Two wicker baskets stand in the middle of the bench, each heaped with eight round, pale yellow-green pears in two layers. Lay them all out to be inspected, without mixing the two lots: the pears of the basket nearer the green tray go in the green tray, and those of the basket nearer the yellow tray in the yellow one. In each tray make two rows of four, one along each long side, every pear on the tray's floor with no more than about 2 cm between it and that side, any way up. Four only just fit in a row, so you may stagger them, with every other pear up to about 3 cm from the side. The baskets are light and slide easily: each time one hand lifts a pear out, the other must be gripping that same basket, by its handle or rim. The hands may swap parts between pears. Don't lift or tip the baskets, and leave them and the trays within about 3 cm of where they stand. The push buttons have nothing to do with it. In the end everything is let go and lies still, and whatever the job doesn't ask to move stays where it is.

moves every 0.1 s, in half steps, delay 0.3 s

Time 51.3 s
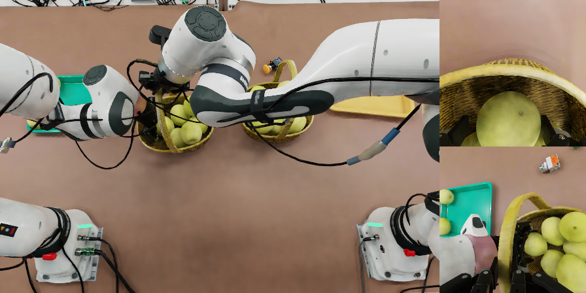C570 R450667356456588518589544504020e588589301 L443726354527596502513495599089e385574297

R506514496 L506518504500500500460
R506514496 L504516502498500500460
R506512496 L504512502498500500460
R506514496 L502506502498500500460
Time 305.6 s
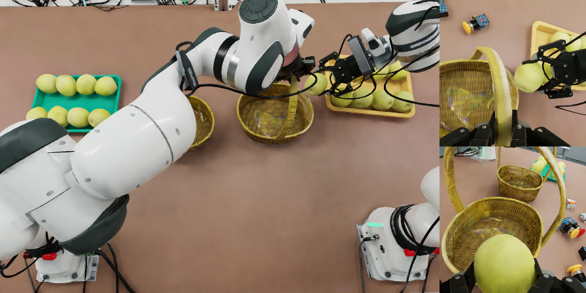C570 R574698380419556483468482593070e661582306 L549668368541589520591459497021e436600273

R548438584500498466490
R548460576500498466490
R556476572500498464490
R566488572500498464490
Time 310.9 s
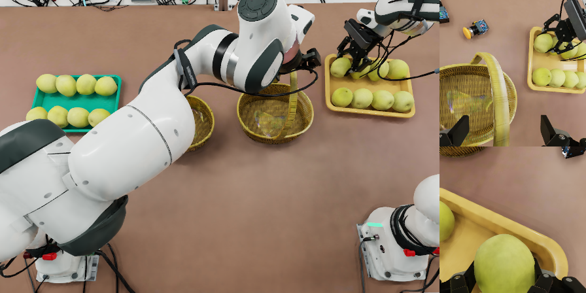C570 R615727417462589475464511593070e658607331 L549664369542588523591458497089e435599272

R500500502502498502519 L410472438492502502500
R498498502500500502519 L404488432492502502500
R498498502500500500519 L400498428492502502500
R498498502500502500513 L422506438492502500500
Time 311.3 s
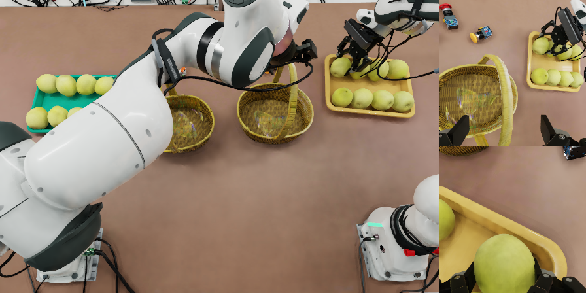C570 R615727417462589475462510592070e658607331 L541653366542588524591458496089e428590267

L422506436492502500500
L418502438492504500500e406442478
L418500438494504500500e404444480
L422498438492504498500
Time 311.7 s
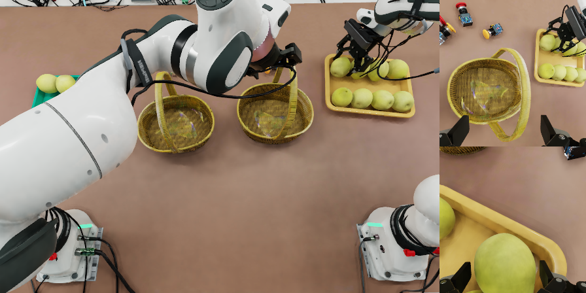C570 R615727418462589475462510592088e658607331 L530650360541588524591459497089e418582262

L428502438492504498500
R506480504 L448512450490504498500
R514462510 L466522460490504500500
R528436516 L482528470492504500500
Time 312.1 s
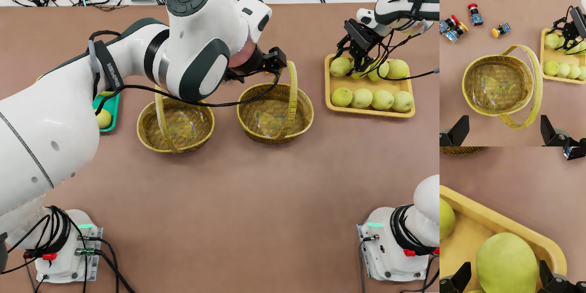C570 R615727418462589475462510592088e658607331 L520646355540588525591459497089e408576257

R542416516 L490526480494504502500
R536428506 L494522482496504502500
R546428502 L494520482496504502500
R552428498 L496518482496504500500
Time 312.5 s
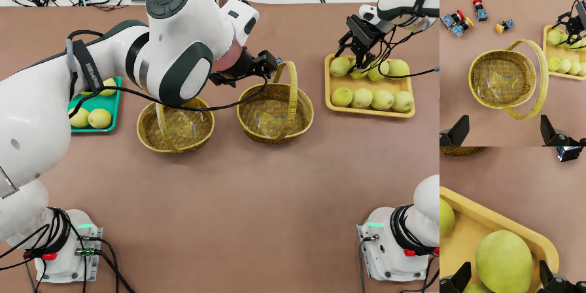C570 R617723420462589476463509592088e658606331 L516646351541588523591458498089e401572257

R556430498 L498512488
R566426496 L498504494
R570426494
R574428492
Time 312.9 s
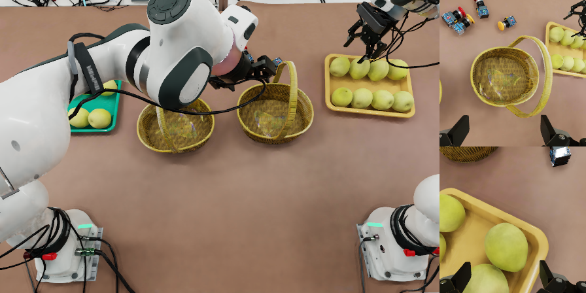C570 R622713423462589476463509592088e658604329 L515648349541589522591459497089e401572257

R580436486
R588444478
R586452474
R590456472
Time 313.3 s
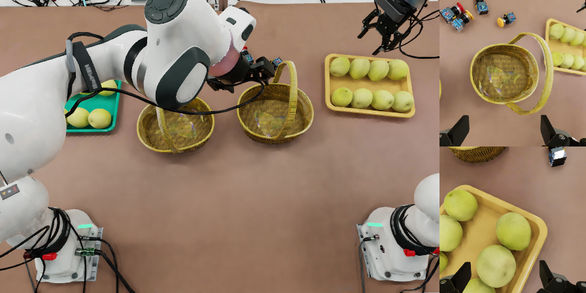C570 R630704424462589476463509592088e659602327 L515649349542589520591458497089e399571259

R590456470
R590454470
R584454474
R572456478
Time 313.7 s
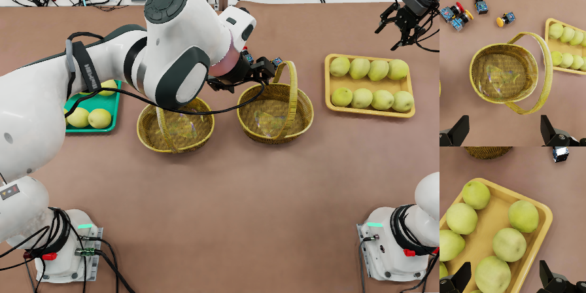C570 R644696423462589476463509592088e663600324 L515648349542589520591458497089e399571259

R560460480
R548466482
R540474484
R534478484
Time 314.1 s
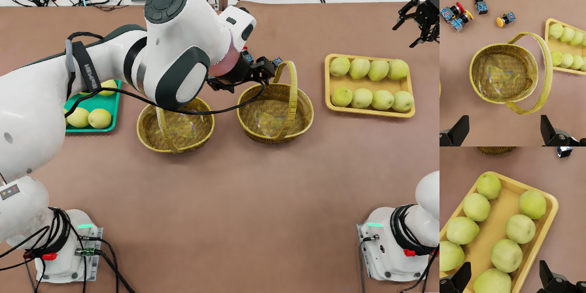C570 R655690421462589476463509592088e665599322 L515648349542589520591458497089e399571259

R532482484
R530482484
R530484484
R530484484
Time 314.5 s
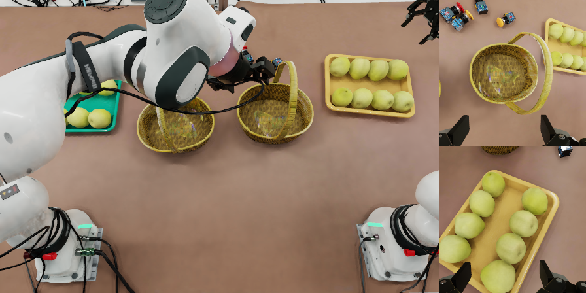C570 R659687421462589476463509592088e666599322 L515648349542589520591458497089e399571259

R530486484
R526488486
R522492486
R516496486
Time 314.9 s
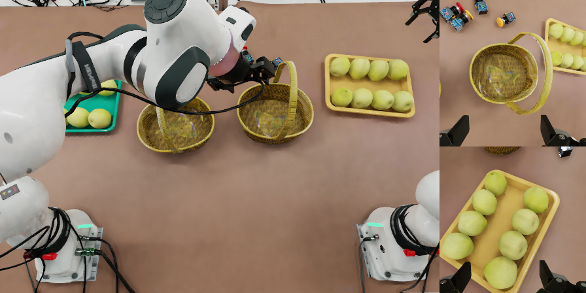C570 R662685420462589476463509592088e666599321 L515648349542589520591458497089e399571259

R514498486
R514500486
R514500488
R510500492
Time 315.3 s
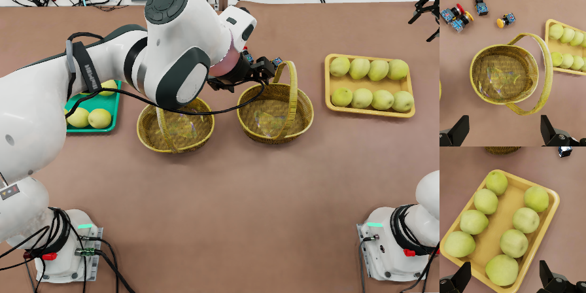C570 R663683420462589476463509592088e667599321 L515648349542589521591458497089e399571258

R506500496
hold
hold
hold
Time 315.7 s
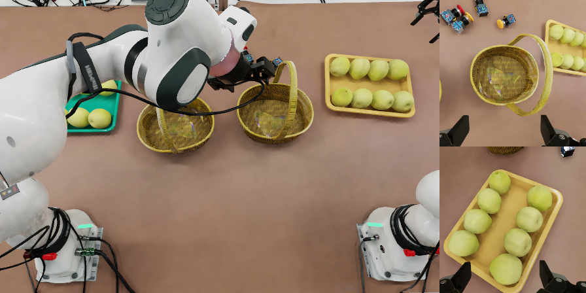C570 R665683419461589475463510592088e667599321 L515648349541589521591458497089e400572258

hold
R504504498
R504504498
R502504500
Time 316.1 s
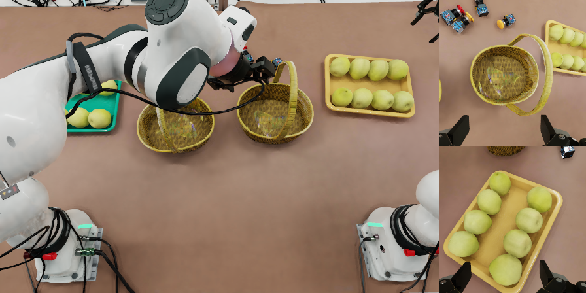C570 R664683419461589475462509592088e667599321 L515648349541589521591458497089e400572258

hold
hold
hold
hold
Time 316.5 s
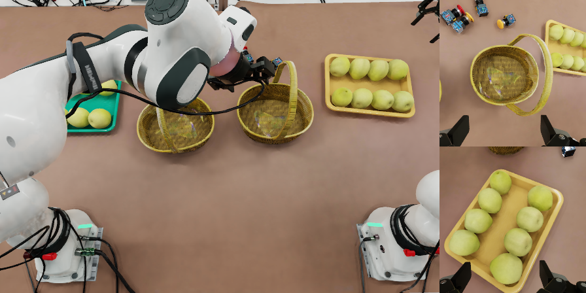C570 R665683419462589475462510592088e668599321 L515648349541589521591458497089e400572258

hold
hold
hold
hold
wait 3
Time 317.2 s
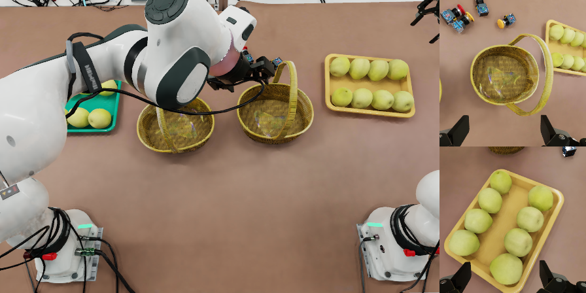C570 R665683418462589475462510592088e668599321 L515648349541589521591458497089e400572258

hold
hold
hold
hold
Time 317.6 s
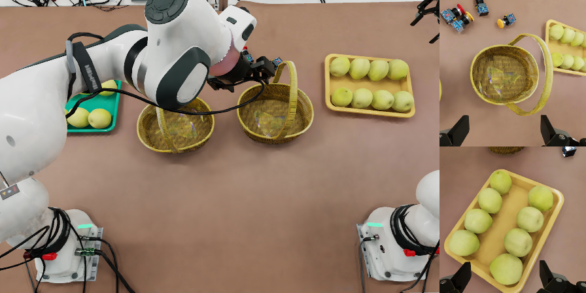C570 R665683418462589475462510592088e668599321 L515648349541589521591458497089e400572258

done
